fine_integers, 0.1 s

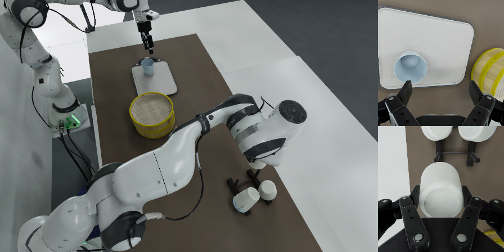R 771 -312 247, 11 11 -99, -99 -9 -12, 65. L 516 484 196, -2 -33 -94, 12 -94 33, 88. Camera 396 -576 1003, 18 53 -83, 95 -32 0
77051,-31187,24744,-22064,20116,-91,6523,51643,48419,19599,27996,1682,-510,8799

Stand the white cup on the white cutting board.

75038,-26991,26704,-21128,19154,2374,2565,51955,45270,21700,26292,1267,-321,8860
